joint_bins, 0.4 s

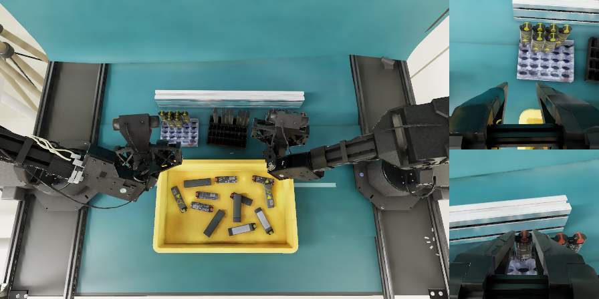R joints 3 24 30 -67 79 143, 174 -150 78, 92 -15 -36, -16 -99 1, 19. L joints -15 -5 36 40 80 -124, 61 198 140, 67 5 -74, 7 -100 0, 31. Camera -158 24 806, 29 -1 -96, 0 -100 1

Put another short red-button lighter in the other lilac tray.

128 127 130 127 127 129 117 128 128 128 128 128 128 120
